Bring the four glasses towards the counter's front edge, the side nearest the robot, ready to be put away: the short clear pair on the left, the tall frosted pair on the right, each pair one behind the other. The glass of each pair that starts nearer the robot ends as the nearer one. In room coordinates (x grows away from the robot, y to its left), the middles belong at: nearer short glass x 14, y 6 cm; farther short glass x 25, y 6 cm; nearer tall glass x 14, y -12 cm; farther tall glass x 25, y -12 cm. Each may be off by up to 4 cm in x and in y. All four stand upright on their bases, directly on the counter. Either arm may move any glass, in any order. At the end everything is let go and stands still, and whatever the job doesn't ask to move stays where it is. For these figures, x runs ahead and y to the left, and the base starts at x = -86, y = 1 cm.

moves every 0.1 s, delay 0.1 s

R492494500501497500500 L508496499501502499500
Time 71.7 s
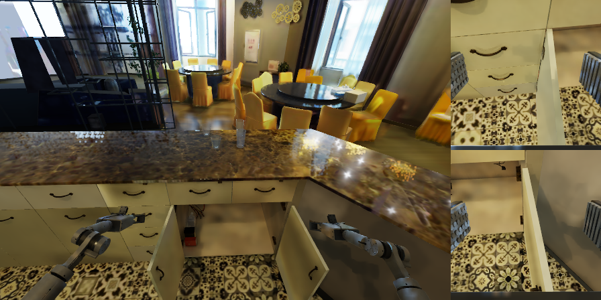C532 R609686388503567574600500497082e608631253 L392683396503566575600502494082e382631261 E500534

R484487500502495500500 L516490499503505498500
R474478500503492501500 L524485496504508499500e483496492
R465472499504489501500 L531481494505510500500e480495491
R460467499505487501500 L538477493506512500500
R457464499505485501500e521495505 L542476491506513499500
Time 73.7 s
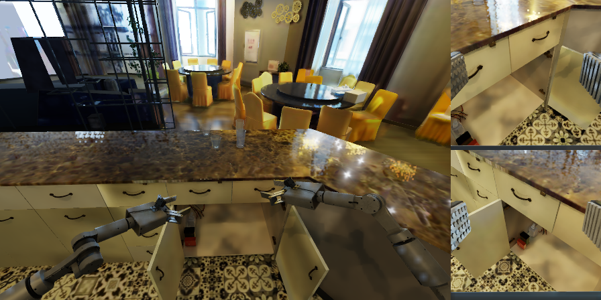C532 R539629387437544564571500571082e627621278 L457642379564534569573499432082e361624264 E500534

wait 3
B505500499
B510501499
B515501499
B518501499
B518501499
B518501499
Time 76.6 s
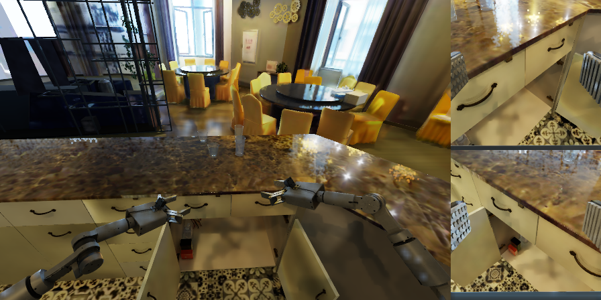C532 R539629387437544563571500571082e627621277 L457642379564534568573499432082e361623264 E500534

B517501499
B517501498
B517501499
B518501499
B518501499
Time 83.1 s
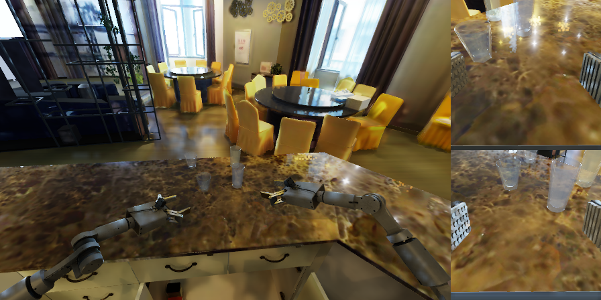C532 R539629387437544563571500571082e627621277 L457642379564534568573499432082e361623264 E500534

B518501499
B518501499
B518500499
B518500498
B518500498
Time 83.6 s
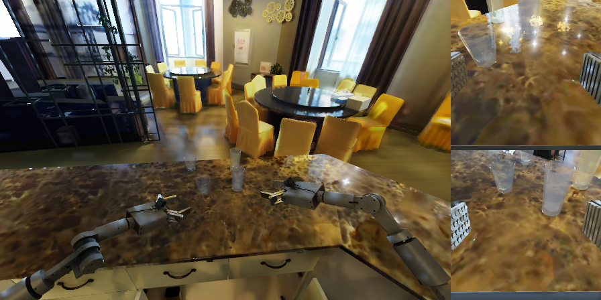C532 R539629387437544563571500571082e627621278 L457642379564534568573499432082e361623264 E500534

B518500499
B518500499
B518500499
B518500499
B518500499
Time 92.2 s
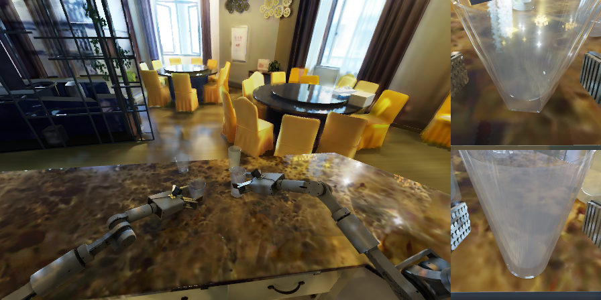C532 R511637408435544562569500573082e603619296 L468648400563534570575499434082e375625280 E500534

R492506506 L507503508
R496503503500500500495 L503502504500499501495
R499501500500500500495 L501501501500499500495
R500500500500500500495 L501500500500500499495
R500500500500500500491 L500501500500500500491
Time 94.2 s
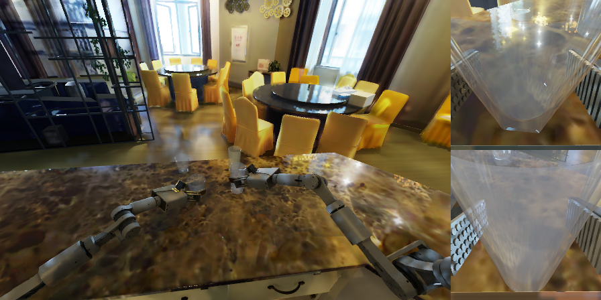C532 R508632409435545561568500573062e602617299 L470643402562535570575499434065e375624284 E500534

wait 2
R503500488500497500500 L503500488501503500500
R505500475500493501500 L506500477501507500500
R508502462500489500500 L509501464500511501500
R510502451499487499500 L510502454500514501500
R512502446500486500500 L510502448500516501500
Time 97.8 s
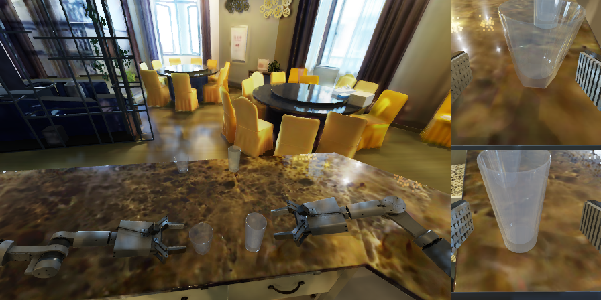C532 R538627349412544517519500598079e644612276 L461641346590535526528499404078e329586294 E500534

R491501550500514499500 L480500551500487502500
R483501552501514500500 L485500554500487501500
R482501552501514500500 L485500553499487501500e512520498
R481500552500514500500 L485499553499487501500
R481500552500514500500 L484499554499488501500
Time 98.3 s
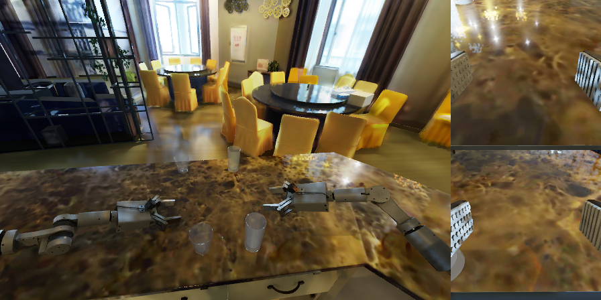C532 R533628378421545541546500589079e635614285 L452641375580538547551499414078e332592291 E500534

R482500553500515500500 L485499554499488501500
R481500551500514501500 L486498554500487501500e525527505
R480500552501514501500 L486499553499487500500e529527506
R481501552500514500500 L486498553499488500500
R480500552500514500500 L486498554499487501500
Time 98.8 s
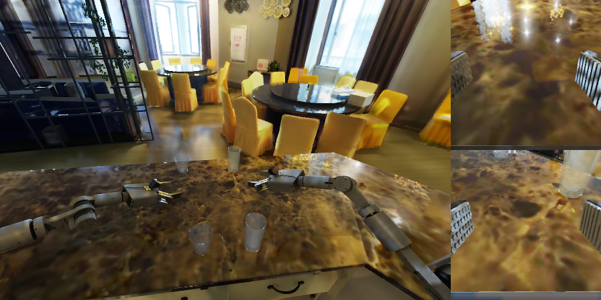C532 R525630407436545562569500572079e615615297 L444642404565542563570499428078e344602295 E500534

R481500552500515500500 L486499553499487501500
R481499549500514500500 L487498551499488500500
R481500546500512501500 L488499548499489500500
R484500539500510501500 L491498540499491500500
R486500533500509500500 L492498534499492500500
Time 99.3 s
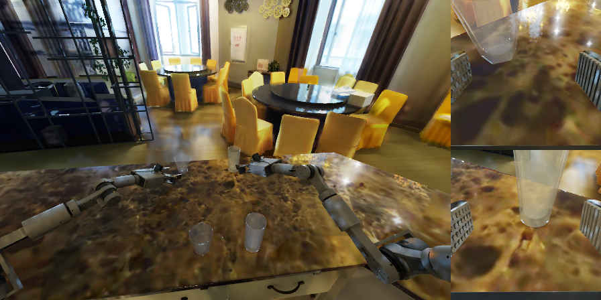C532 R518631434454545576585499552079e591612307 L437643431549545575584499446078e359608304 E500534

R489500525500507500500 L494499526500494500500
R491500518500505500500 L496499519500496500500
R495499509 L498500510
R498499501e502498503 L500499502
Re505499503
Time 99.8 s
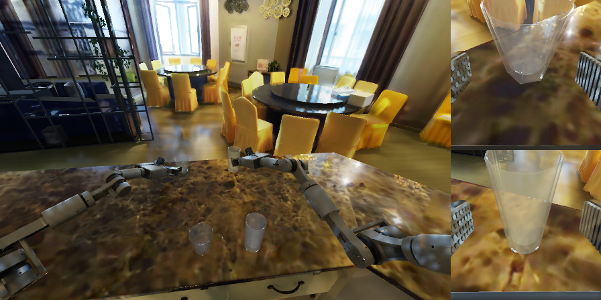C532 R515630442460545580590500545079e581607312 L435642439544545578587499451078e366608310 E500534

hold
hold
hold
R494505506499500501500 L505503507
R489509512 L510506514
R488511518 L512509518
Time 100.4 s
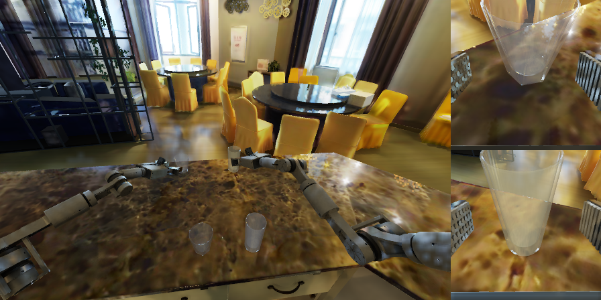C532 R514632445461546580590500544079e580603315 L437644442544545578588499452078e369607312 E500534

R487512521e493474522 L513511520
R489513518e494473521 L510511519
R491509517 L510508516
R493507513 L507506512
R495504509 L504505509
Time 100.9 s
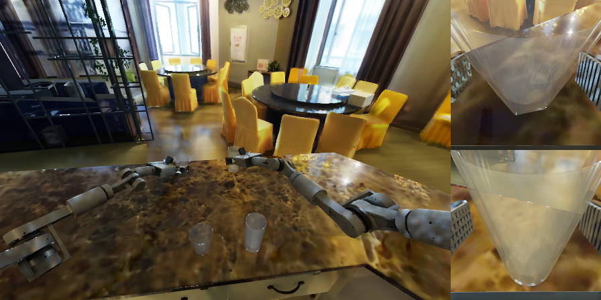C532 R508638454460546579589501545079e576593323 L443649451544545578587499451078e377604319 E500534

R498502505500500500495 L503503505500500501495
R500500501500499500495 L501501501500501501495
R500500500500500500495 L500500500500501500495
R501501500500500500491 L500500500500500500491
R500501500500500500491 L500500500500500500491
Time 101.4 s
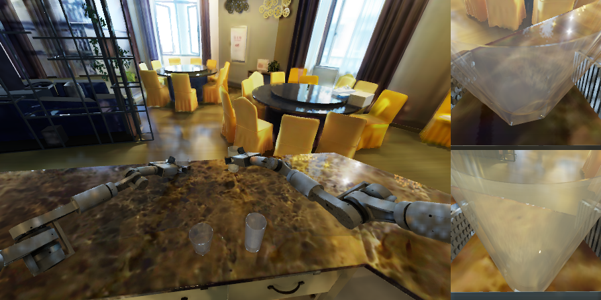C532 R507638456459545579589501545072e574589325 L444650452544546577587499451072e379603321 E500534

R501501501500500500491 L500500500500500500491
R500501500500500500491 L500500500500500500491
R501500500500500500491 L500500500500500500495
R500500500500500500495 L500501500500500500495
R500500500500500500495 L500501500500500500495
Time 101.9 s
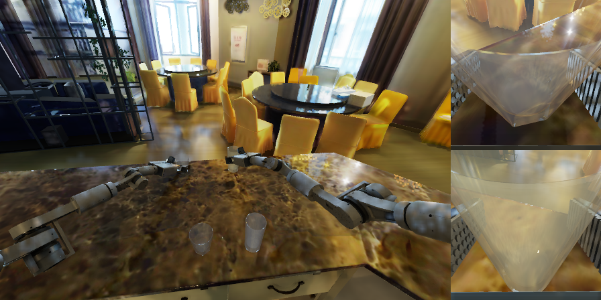C532 R507638456460545579589501545064e575589325 L444649452544545577587499451066e378603321 E500534

R500493500500500500495 L500493500500500500506
R500485500500500500506 L501485500
R500483500 L500483500
R501482501 L500482501
R501490501 L500490501
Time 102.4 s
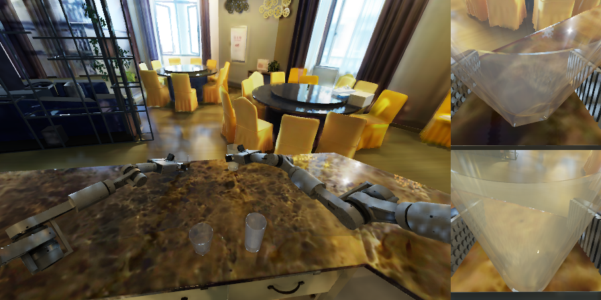C532 R507633455459547578589501546064e576590325 L443644451544547577587499451066e377602321 E500534

R501497501 L500497501
hold
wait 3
R501500490500497500500 L506500489501503500500
R503500479500493499500 L511500479501506500500
R507503466500489499500 L516503467500509501500
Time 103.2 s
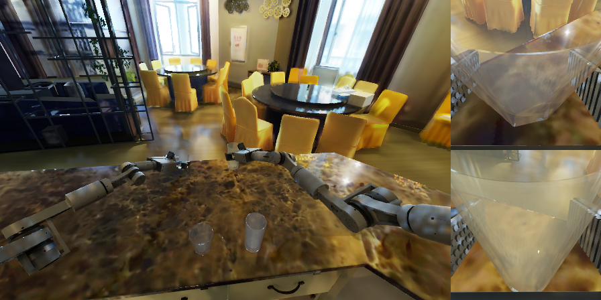C532 R507632451455547576586500550064e582594323 L446642447548545575585499447066e373602319 E500534

R508503458500486500500 L520503459499512501500
R510505452500485500500 L522503453499513500500
R510502450500484500500 L523501450500514500500
R511504449500483499500 L524503449500515500500
R511502449500483499500 L523503450500514501500
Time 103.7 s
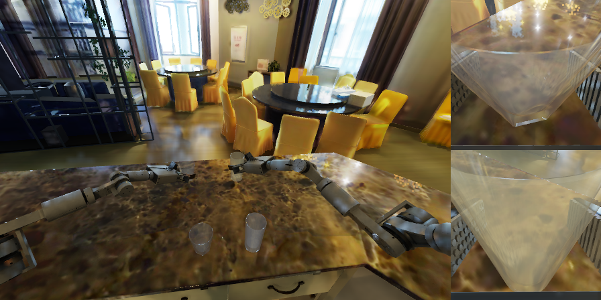C532 R509631424434546559567501574064e604604315 L458642421565545560568499427066e360600314 E500534

R510502449500484500500 L524502450500514501500e482493493
R511503450500484500500 L524502450500514500500
R511503451500484499500 L524502451500514500500
R509502452500484499500 L524502452500514500500
R508501456500486500500 L521501457500512500500
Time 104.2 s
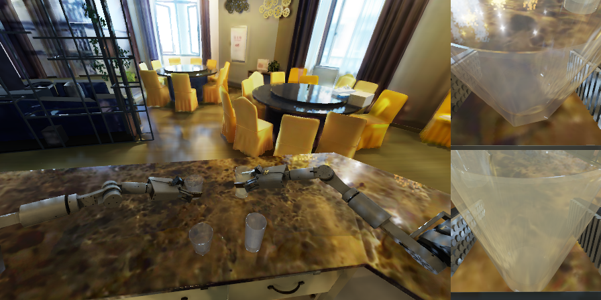C532 R513631396419547535539501592064e620606308 L471642393579545541546499411066e351595312 E500534

R508502461500487500500e513505489 L519501461500511501500
R506505466500489500500 L516503467500510500500
R505506472499491500500 L514505472500508500500
R504512480499494500500 L510512481500505501500e504506498
R502516488500497500500 L507517488500504500500
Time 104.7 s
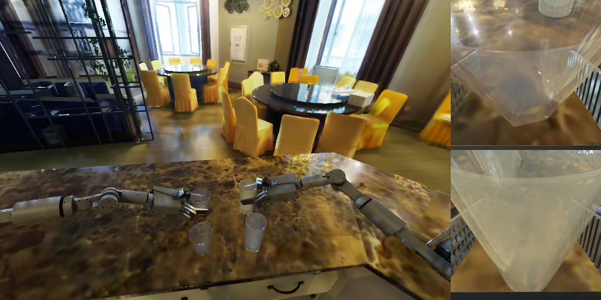C532 R515634379413546518521500598064e625608303 L479644376585545527530501405066e349592314 E500534

R501515494 L503515494
R501512498 L500512499
R500506500 L500506500
R500502500 L500502500
hold
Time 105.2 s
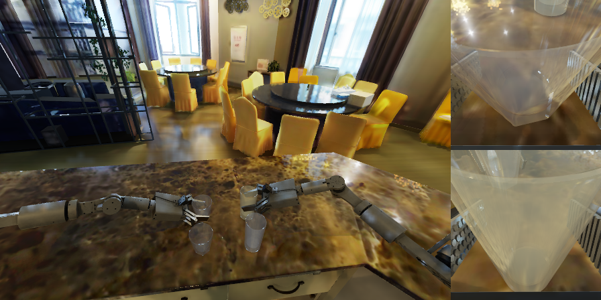C532 R515639377413546517520501598064e625609301 L479650375585546526529500404066e351594313 E500534

hold
R500501499500500500517 L500501500500500500514
R500501500500500500517 L500501500500500500514
R500501500500500500515 L500500500500500500512
R500500500500500500506 L500501500500500500506
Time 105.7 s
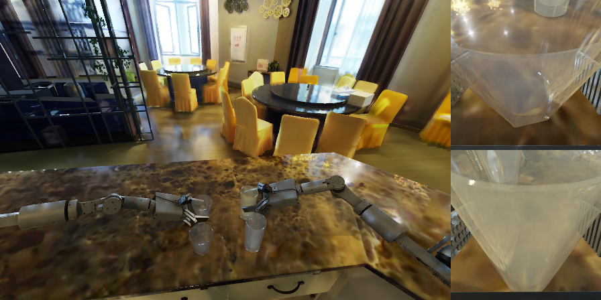C532 R515638377413546517520501598078e626609301 L479649375585545526529500404078e350593313 E500534

hold
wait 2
R509496498 L491495496
R519491497 L482491493499500500500
R530485496 L471486491
R538482494 L463481489
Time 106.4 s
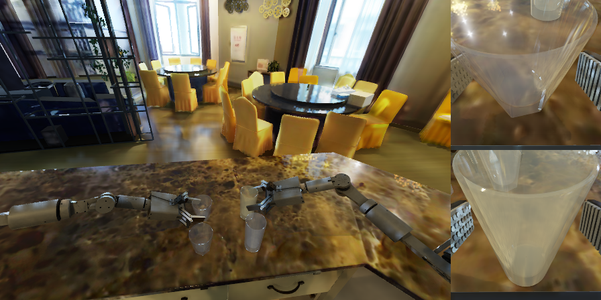C532 R522633376413545517520500598079e631607300 L473645373586545525528499404078e345591310 E500534

R538483495 L463482490
R535485495 L467484490
R527489496 L474488492e482495480
R520492498 L480491495e488499483
R510496499 L491495498
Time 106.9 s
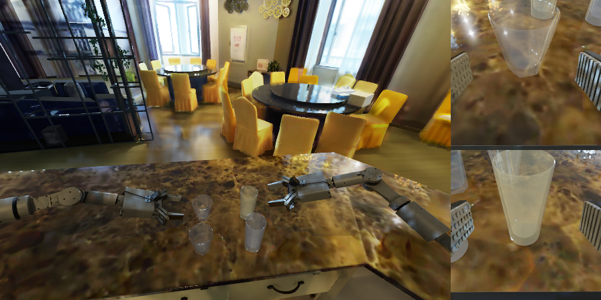C532 R538626373413546517520500598079e642603296 L457637368586545525529499404078e333585302 E500534

R503500500 L498500500
hold
hold
hold
hold
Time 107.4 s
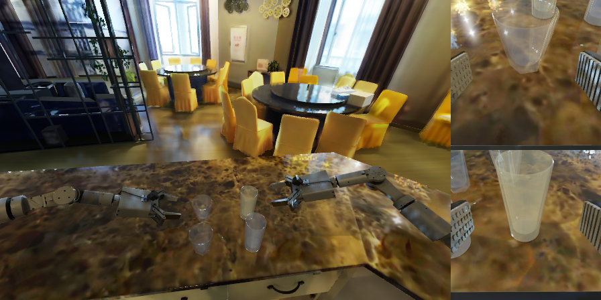C532 R539625373413546518520500598079e644602295 L456636368586545525529499404078e332585300 E500534

hold
hold
hold
hold
hold
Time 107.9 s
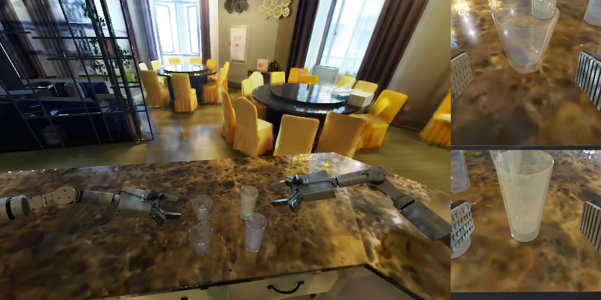C532 R539625373413546518520500598079e644602295 L456636368586545525529499404078e332585300 E500534

hold
hold
hold
hold
hold
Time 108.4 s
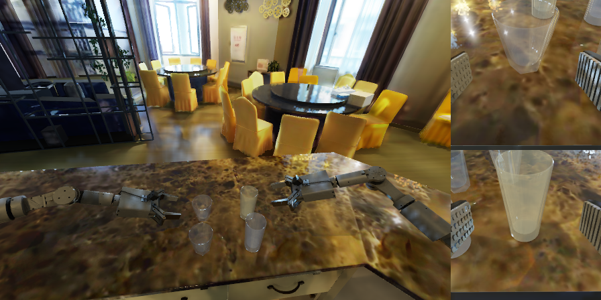C532 R539625373413546518520500598079e644602295 L456636368586545525529499404078e332585300 E500534

done
